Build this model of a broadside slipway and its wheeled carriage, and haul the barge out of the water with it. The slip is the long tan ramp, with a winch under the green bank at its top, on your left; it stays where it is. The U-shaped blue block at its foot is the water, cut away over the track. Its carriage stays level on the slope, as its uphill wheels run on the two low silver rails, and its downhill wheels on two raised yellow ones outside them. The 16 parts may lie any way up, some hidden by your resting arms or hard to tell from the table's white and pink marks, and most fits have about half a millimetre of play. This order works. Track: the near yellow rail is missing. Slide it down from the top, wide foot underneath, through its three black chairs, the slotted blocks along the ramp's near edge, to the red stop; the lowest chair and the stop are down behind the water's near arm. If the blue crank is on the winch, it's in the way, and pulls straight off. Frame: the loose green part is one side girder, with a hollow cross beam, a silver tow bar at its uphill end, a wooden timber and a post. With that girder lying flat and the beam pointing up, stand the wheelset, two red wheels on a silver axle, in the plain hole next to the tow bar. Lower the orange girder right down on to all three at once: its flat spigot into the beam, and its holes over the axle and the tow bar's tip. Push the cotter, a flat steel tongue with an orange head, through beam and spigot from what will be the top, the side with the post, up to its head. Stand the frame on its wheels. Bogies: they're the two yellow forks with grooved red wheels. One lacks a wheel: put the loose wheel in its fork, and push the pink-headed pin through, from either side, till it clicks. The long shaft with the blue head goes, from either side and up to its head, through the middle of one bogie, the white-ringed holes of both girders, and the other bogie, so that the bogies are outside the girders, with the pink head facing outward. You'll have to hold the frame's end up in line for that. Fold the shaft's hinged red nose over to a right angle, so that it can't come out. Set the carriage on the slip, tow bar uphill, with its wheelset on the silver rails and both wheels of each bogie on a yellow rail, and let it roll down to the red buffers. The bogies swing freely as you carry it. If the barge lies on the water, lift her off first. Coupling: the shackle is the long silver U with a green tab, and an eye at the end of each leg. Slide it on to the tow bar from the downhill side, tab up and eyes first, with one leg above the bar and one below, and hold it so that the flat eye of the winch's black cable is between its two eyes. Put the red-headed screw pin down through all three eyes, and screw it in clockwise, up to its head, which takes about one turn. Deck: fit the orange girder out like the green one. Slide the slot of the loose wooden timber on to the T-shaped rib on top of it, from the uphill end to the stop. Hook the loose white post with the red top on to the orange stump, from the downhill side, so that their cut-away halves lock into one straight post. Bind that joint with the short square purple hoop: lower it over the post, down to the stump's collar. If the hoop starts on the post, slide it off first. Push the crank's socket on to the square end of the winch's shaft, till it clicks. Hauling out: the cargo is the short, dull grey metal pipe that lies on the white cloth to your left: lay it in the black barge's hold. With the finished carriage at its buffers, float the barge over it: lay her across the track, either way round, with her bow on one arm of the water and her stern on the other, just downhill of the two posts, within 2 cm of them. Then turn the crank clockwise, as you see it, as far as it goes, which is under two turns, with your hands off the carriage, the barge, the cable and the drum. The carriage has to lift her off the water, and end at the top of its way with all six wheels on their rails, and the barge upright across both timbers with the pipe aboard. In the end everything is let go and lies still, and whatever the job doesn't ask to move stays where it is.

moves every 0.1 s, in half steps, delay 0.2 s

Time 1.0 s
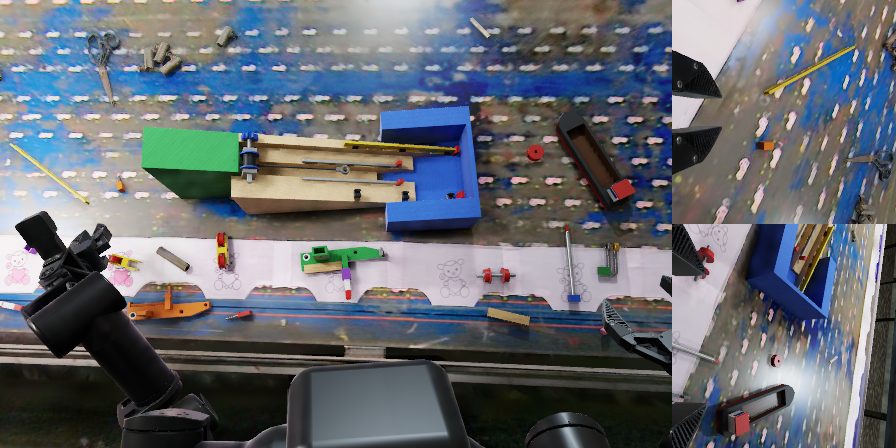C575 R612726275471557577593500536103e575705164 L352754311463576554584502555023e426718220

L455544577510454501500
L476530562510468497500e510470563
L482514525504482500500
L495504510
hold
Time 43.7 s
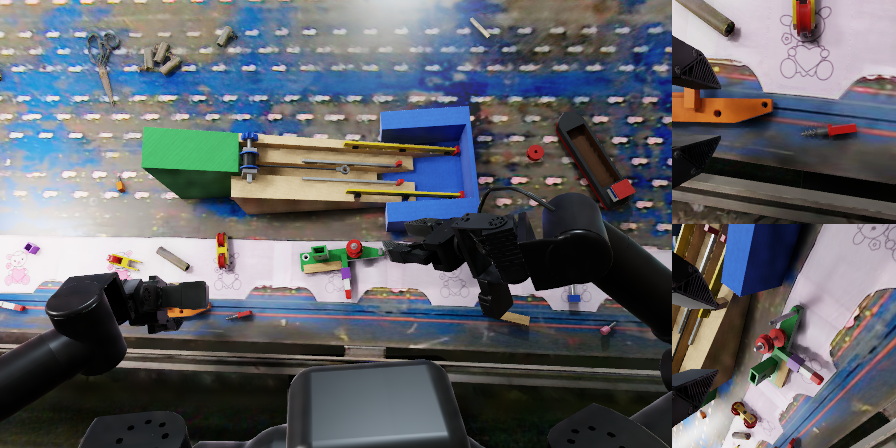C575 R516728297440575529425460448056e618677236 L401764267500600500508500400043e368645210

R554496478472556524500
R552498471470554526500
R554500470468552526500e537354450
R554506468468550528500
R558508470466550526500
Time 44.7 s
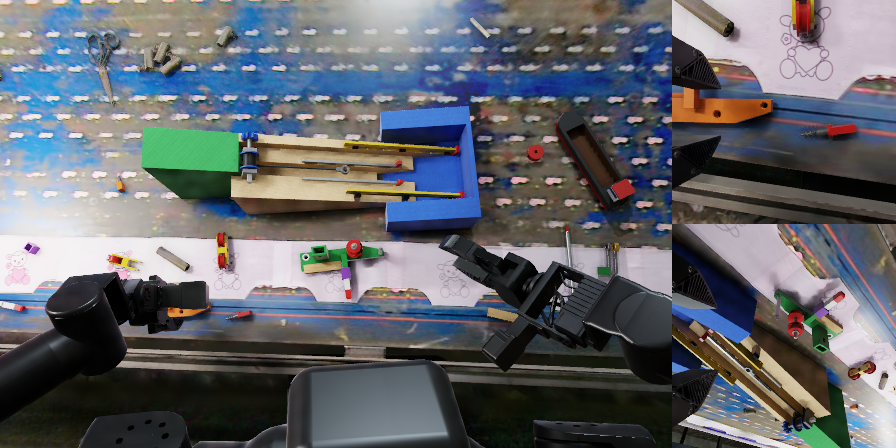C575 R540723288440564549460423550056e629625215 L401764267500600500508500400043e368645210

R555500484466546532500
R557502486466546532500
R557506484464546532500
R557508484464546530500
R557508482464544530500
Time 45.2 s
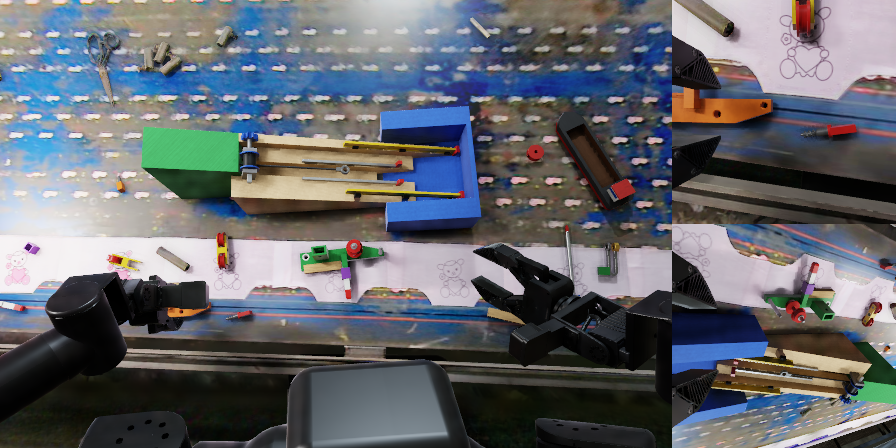C575 R552723283442562553510441580056e626616211 L401764267500600500508500400043e368645210

R555510482464544532500
R556514480462544531500
R554516478462544531500
R554518478462544531500
R541520481470534524500
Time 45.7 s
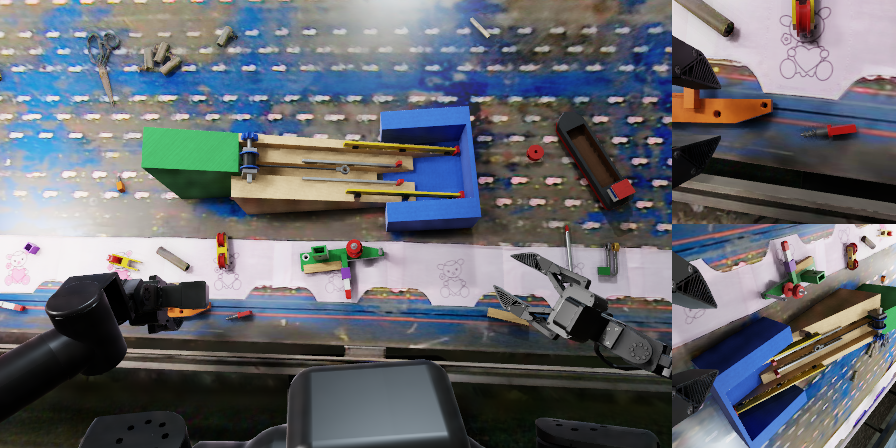C575 R564724279445562555556479580056e625613209 L401764267500600500508500400043e368645210

R529518484479524517500
R515510489487512509500
R505506492
hold
hold
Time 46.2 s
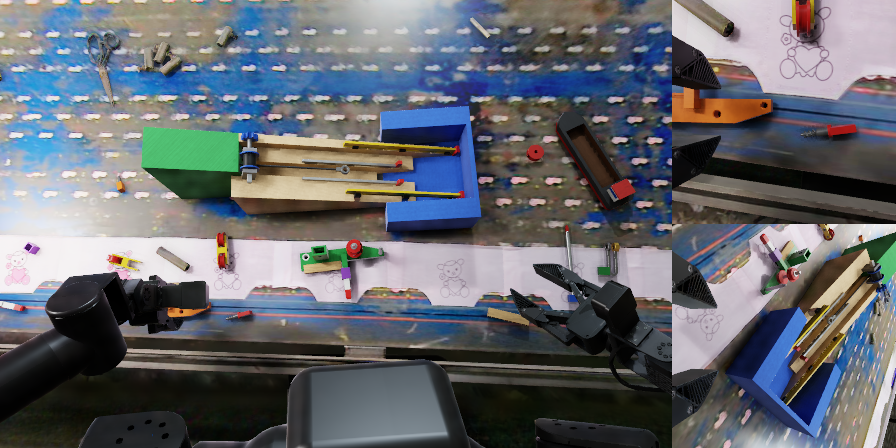C575 R570727277446564555572500570056e624612209 L401764267500600500508500400043e368646211

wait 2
L500522502502500502500
L502546504
L502556496
L500552494
L500538494
L500526494
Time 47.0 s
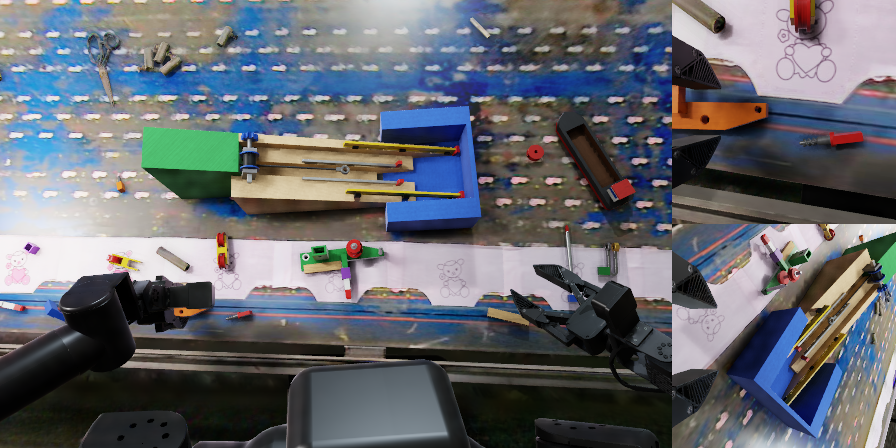C575 R570727277446564555572500570056e624612209 L401773268499600501508501400043e368650214

L500514496
L500506496
L500502498500502500471
L498502498500502500471
L498502496500500502477
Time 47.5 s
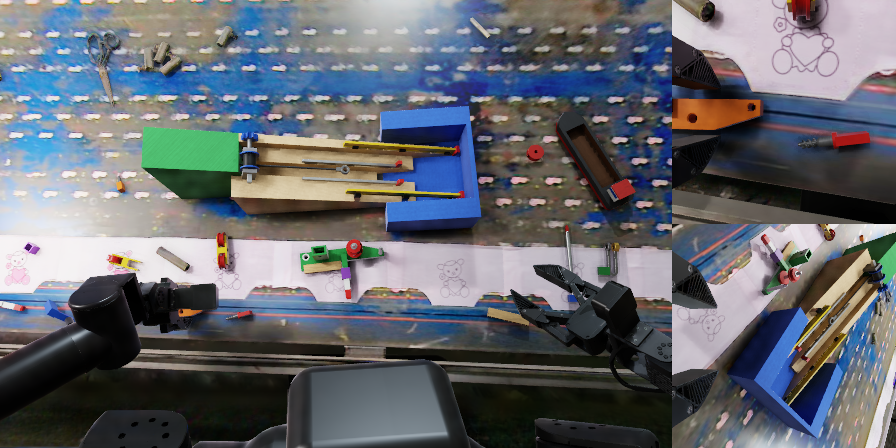C575 R570727276446564555572500570056e624612209 L401776268499600501507501400037e369653216

L496500496500500502487
L498502496498500500487
L498502496498500500487
L496502496
L496502496
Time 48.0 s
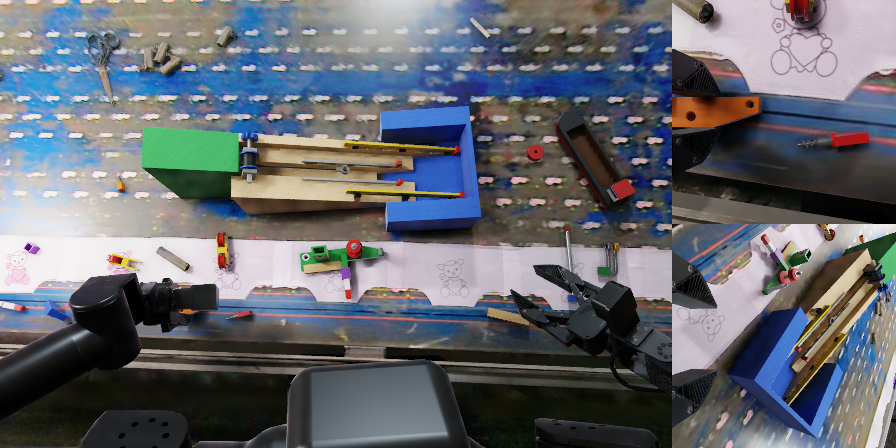C575 R570727276446564555572500570056e624612210 L401776268499600501507501400028e369652215

L496500496
L496500496
L498502496
L498502496
L498500496
L498500496
R486498503491510507500 L498478498
R472496506483518515500 L498456498500500498490
R445492506472528524500 L510416505501508478490
R433492509464536530500 L520386507501516460490
R423490509464538532500 L517370515503516454490
R423488509466538532500 L525372518505516452490
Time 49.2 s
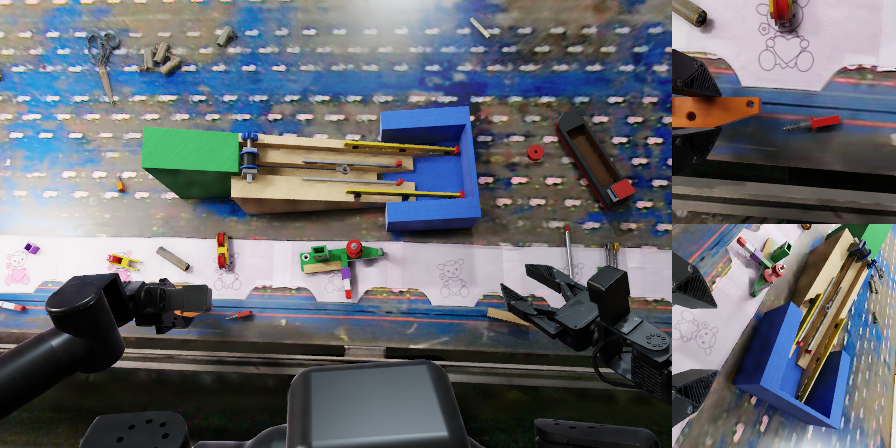C575 R563727278448567553583525549056e624613211 L407761266516599498500498400028e368644210

R423488509466538532495 L545382521507516450490e505464478
R423488511464538532495 L559392522509516451490e502482498
R423486515466540530500 L579410513508518448490
R423484517468540530500 L591420514508516448490
R421482515468542532500 L609434517512516447490
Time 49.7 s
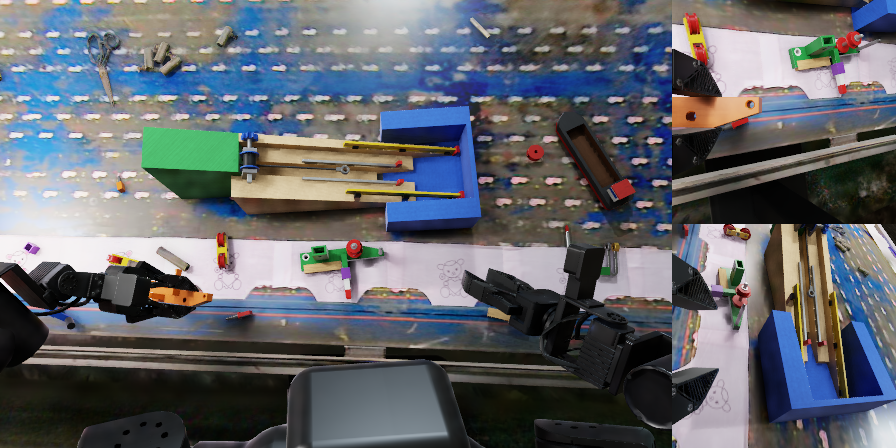C575 R546727280450572549582557500052e627622213 L422732270560580497485507401028e369637204

R425482519468544530500 L617444516514514445490
R423482517468544530500 L625458515512512445490
R421482517468544532500 L627468515512512445490
R421482515468546532500 L633480513514512445490
R421482515466546532500 L633488513514510443490
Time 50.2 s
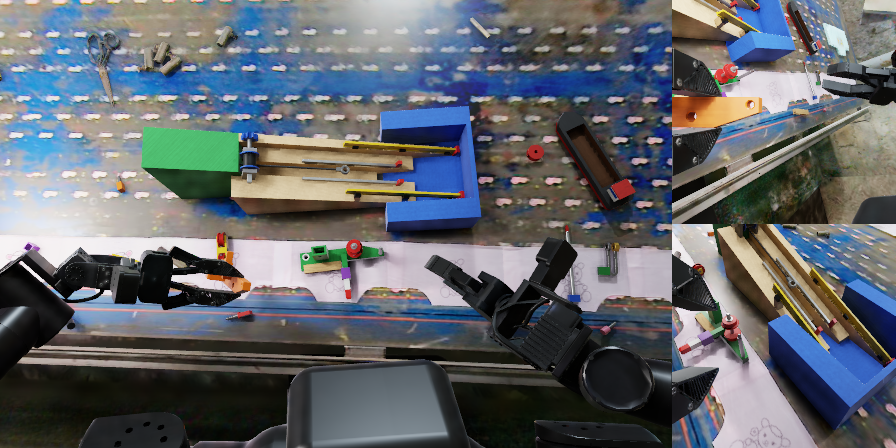C575 R529726282452575546556566450052e628654215 L452717275590543496482528406028e370651215

R417482510466546534500 L636496511514508443490
R419484513468546532500e359692540 L638504511514506445490
R433490505476532524500e381628540 L638514509514504443490e600670557
R450492501483518517500 L636520511516500443490e638684539
R478496502492508505500 L608522509509496453490
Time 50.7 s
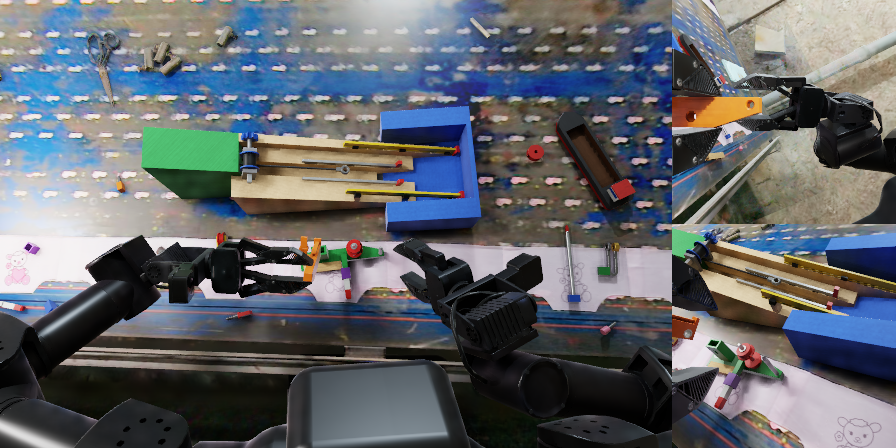C575 R513723285452577543515555418051e611697220 L484715280600496493496549413028e382680233

R488496505 L580520505504498466490
R498498504 L540510507503500484490
L516502503
Le503504492
Le501504492
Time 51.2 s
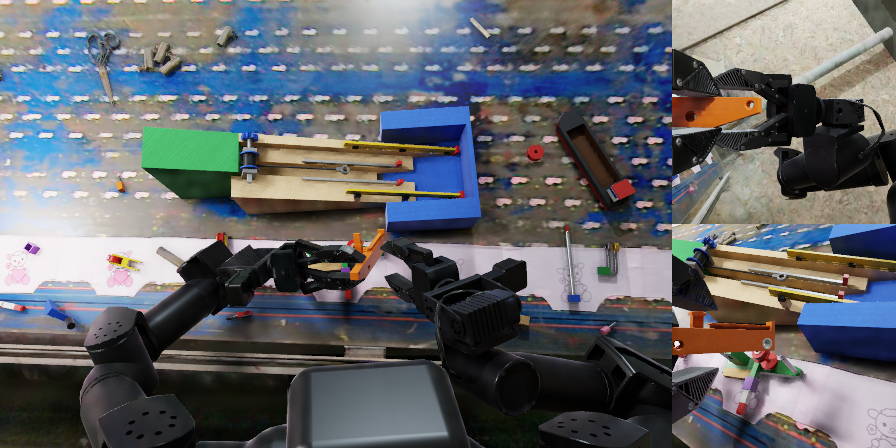C575 R510723285452577542511553416052e602704224 L500719281596472494510552415028e404704239

hold
hold
hold
hold
hold
hold
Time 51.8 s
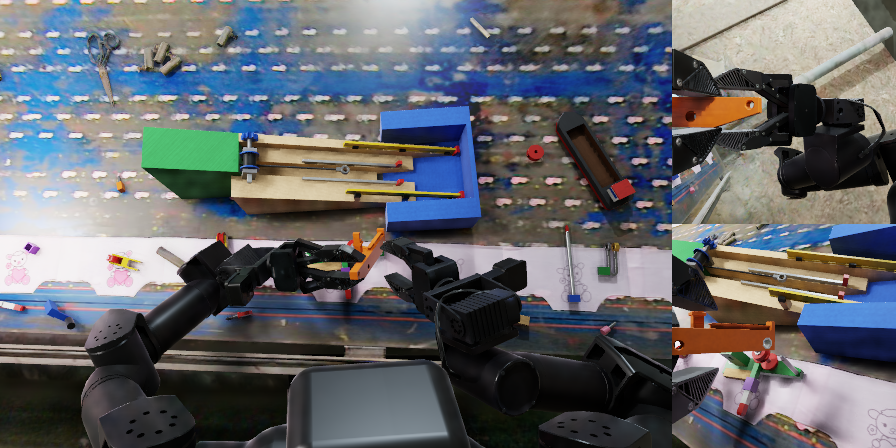C575 R510723285452577542511553416051e602705224 L500719281596472493510553415028e404704238

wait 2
R487520511502502500500
R474538524
R470546522
R475544520
R481532513
R487522507
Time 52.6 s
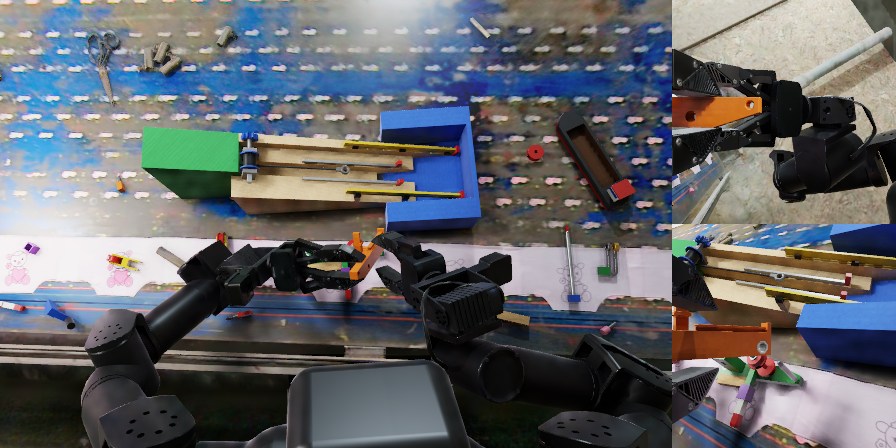C575 R505730291452576544510554416051e599707224 L500719281596472493510553416028e404704238

R492512503
R496506500
R498502498500500500469
R498500498500500500469
R498502498500500500476
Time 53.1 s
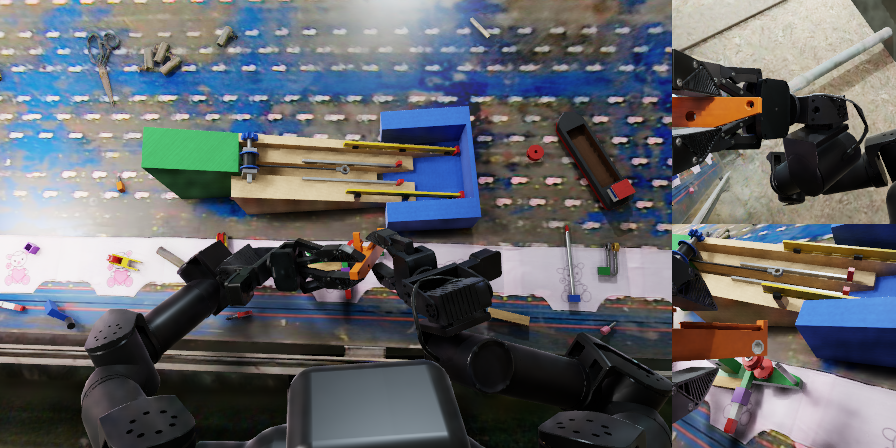C575 R504733292453577543510553416045e597708224 L500719281596472493510553416028e404704238

R498500498500500500487
R498500498500500500487
R498500498500500500487
R498500500
R498500500
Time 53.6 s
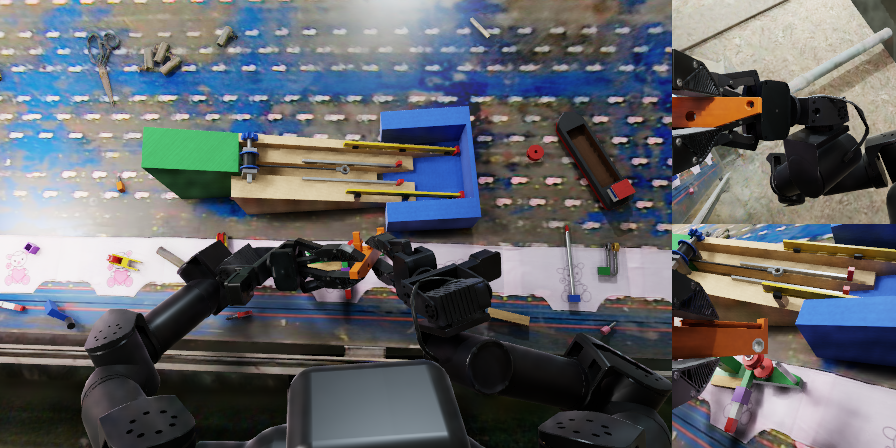C575 R504733292453577543509553416034e596708224 L500719282596472494510553416028e404704238

R498500498
R498500498
R498500498 L500500498500500500514
R498500500 L500500498500500500513
R500500500 L500500500500500500510
hold
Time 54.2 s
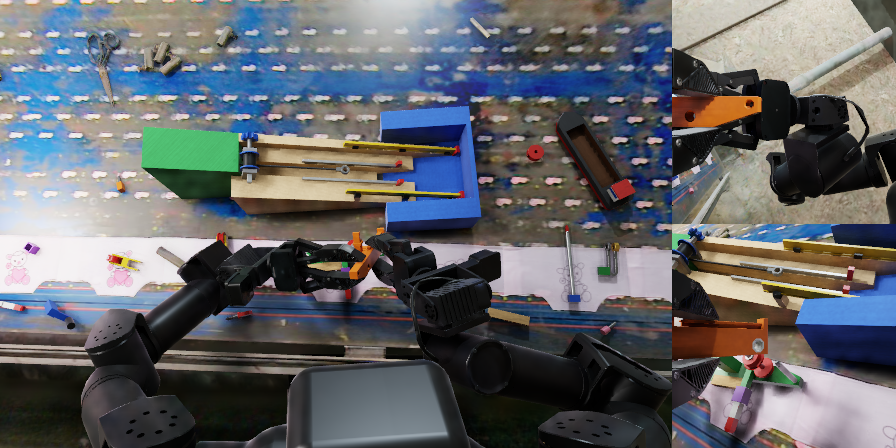C575 R504733292453577543509553416034e596708224 L500719281596472493509553416036e404704238

hold
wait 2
L484506505
L470510504
L454518503
L442522502
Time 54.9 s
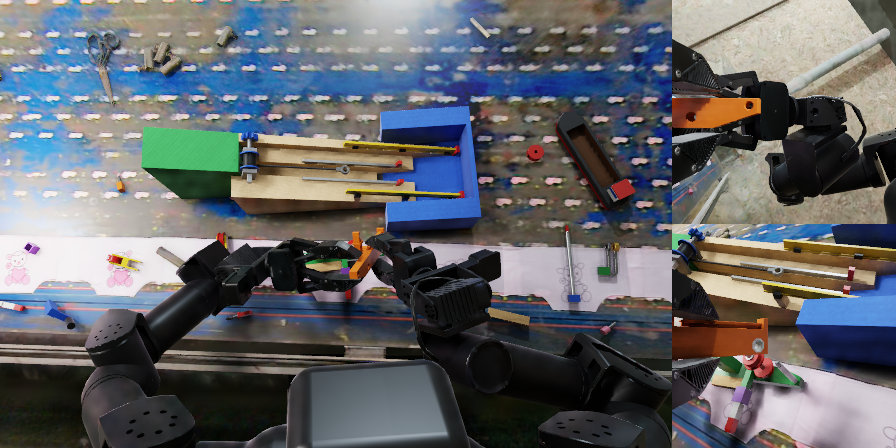C575 R504733292453577543509553416034e596708224 L497719282596471493510553416039e404705238

L450522503e501508482
L466518502e502514476
L484504503
L496504498
hold
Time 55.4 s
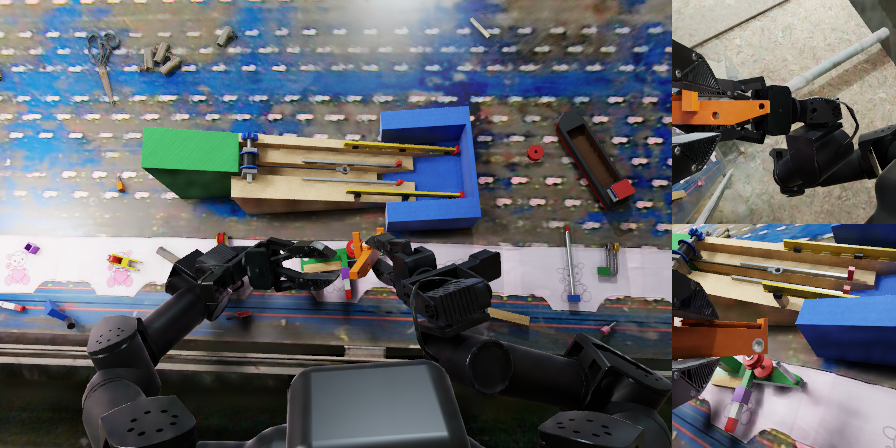C575 R504733292453577543509553416034e597708224 L487723282596472493510553416039e403705235

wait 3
R494502500506488496490 L487506489503488508500
R490506501511474491490 L474510476509476517500
R492510505517458483490 L440518466508456523500
R491508513523448480490 L425520457504444524500e408446321
R493508516527444480490 L413524446486442523500e414416316
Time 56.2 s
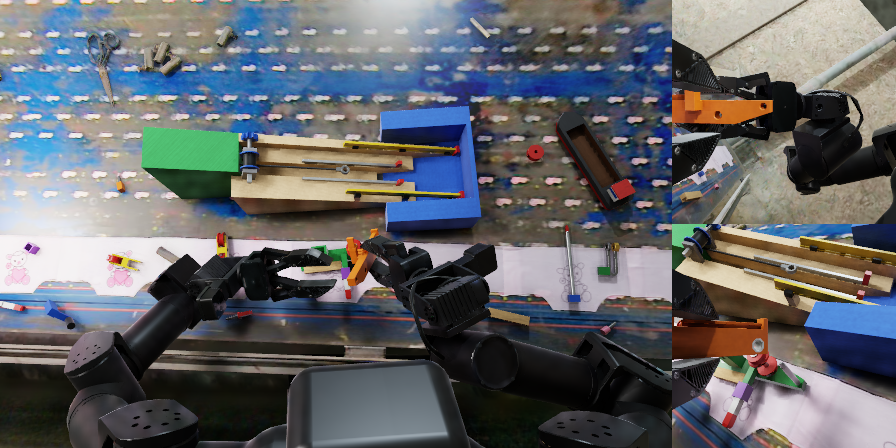C575 R501734290449577539528558423034e601704226 L484724279598481508518559421039e395700224

R491508517529444482490 L412524442473440520500e421384336
R491510515529446482490e522464530 L408526442459446519500e418346382
R489510515529446482490e512472533 L403524445447450516500e418320438
R489510515529444486490 L411518456445462516500e431320485
R497504516519468491490 L440516464451476513500e454360501
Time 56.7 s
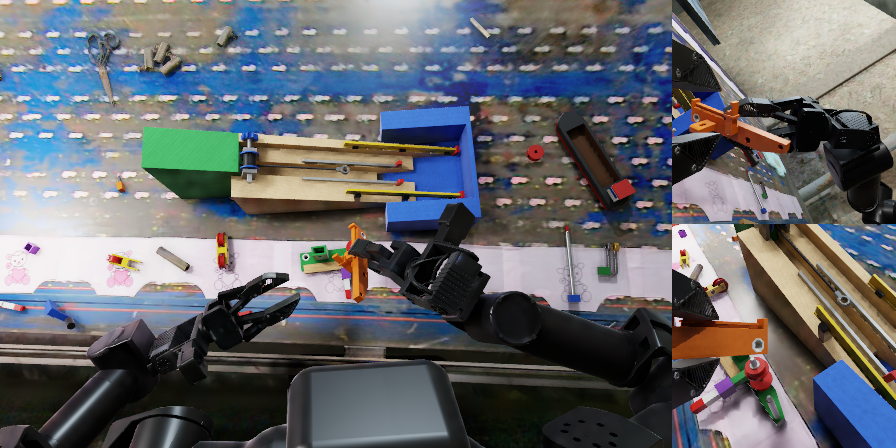C575 R496737291443577529568564465034e610694233 L464728273585500552545549426039e379680195

R497506516519470491490 L440514474445474510500e476374468
R494504506513476493490 L458514475455482507500e492412463
R493506512519468493490 L441510486447480510500e511406425
R483506507527452492490 L424504499441476514500
R483510513533444490490 L419490518443472518500
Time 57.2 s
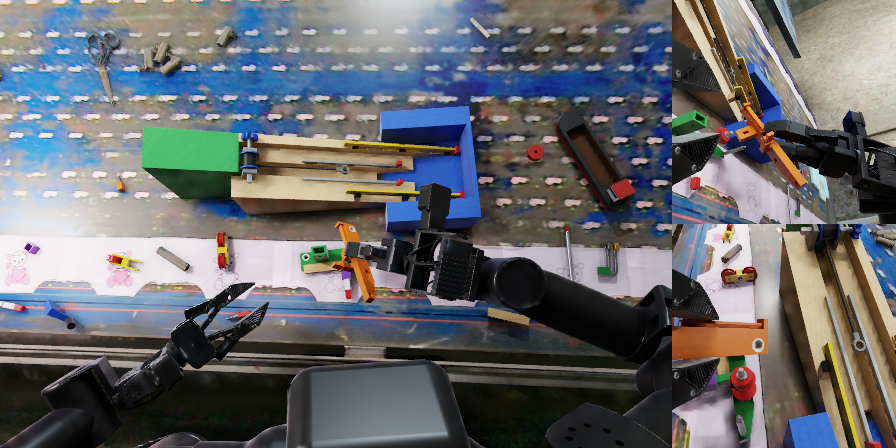C575 R494738292439576523578563499034e609689240 L450730272574529562556525421039e373654187

R481506517533444492490e473492546 L424486529442476520500
R481508515532446494490e471494542 L450480527459484515500
R479504515532448498490 L468480524473490514500
R481504511530450498490 L485490513487496507500
R481504509528454498490 L499490508
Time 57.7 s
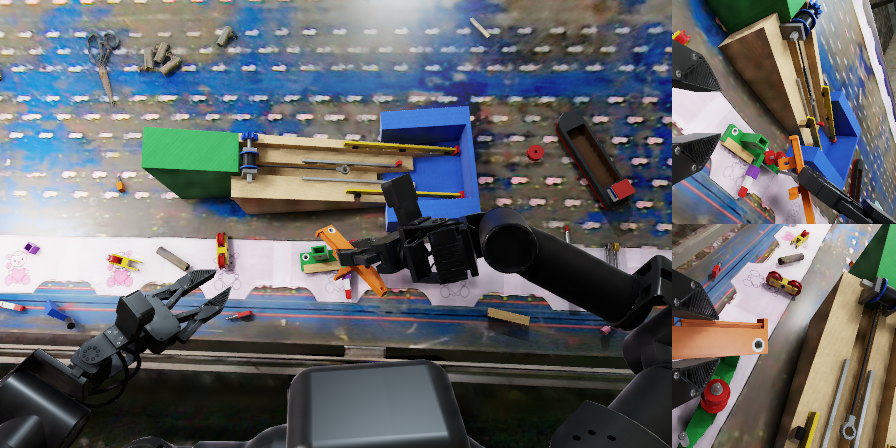C575 R490742294434574512567550555034e605686250 L432729278555564554570500429039e377638175

R483502509526460498490
R483502507526462500490
R484502505524464502490
R484504501522464501490
R484502503522466501490e489498511
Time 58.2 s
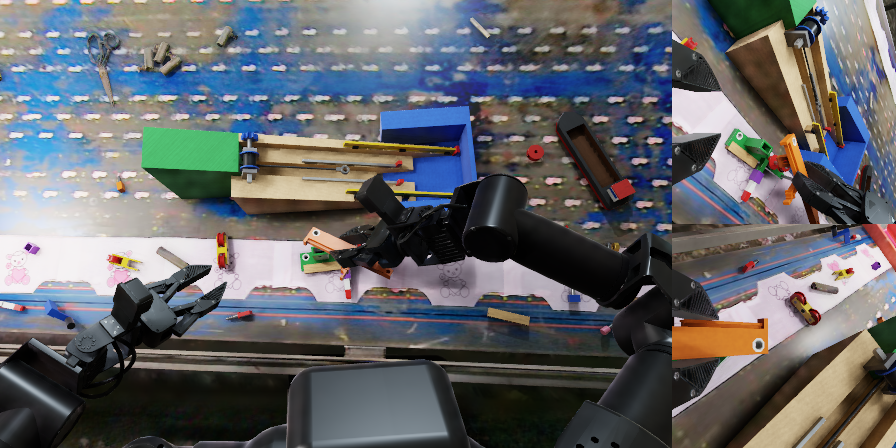C575 R487744295432573505541533585034e601683256 L432727279554564554570500429039e377637176

R484502503522468501490e491498507
R482502499520470503490
R484504499518472503490
R486502501518474503490
R488502503518474503490
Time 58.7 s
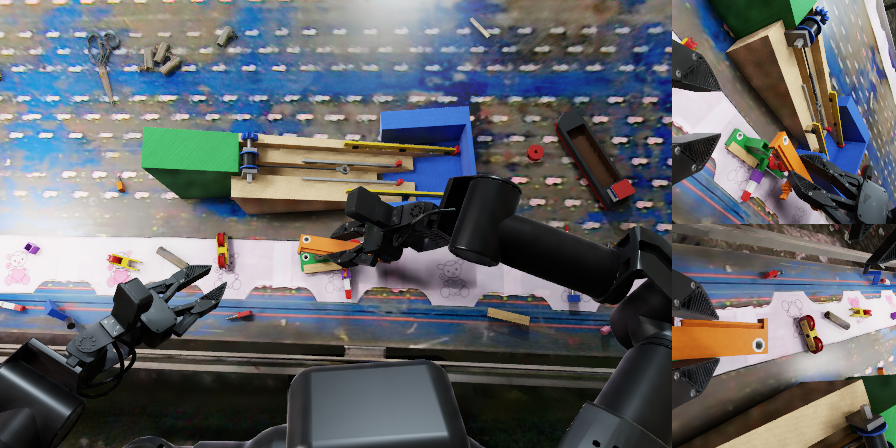C575 R483745295430571498514516598034e600681258 L432727279554565554570500428039e377637176

R490504503518476505490
R490504503518478505490
R494504502512482503490
R496502504508488501490
R496500506506494500490
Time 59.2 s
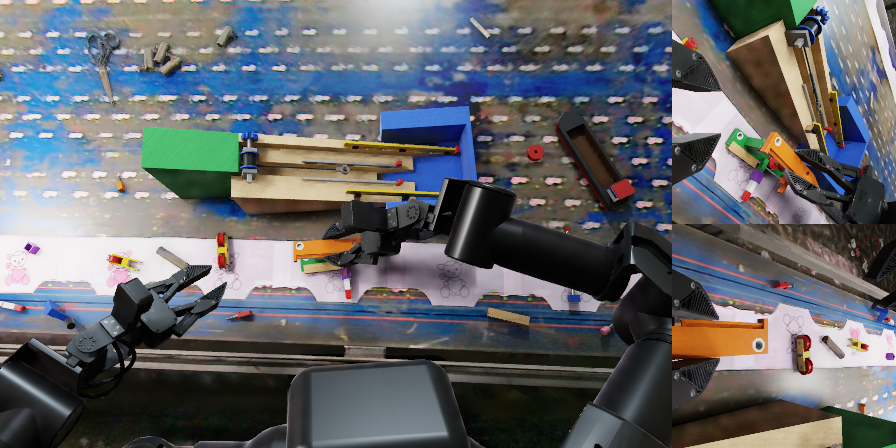C575 R481746295428569493493502600034e600680260 L432727279554565554570500428039e377637176

R494498502
R496498502
R496498502
R496498502
R496496504
R498496504
hold
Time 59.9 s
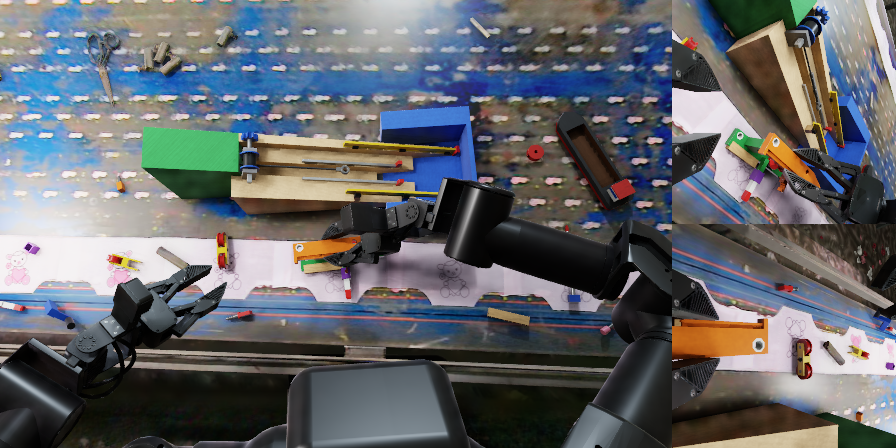C575 R481746296429570493490500600034e599680260 L432727279554565554570500428039e377637176

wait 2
R498506502
R498512500500498500490
R498512498
R498506496
R498502496
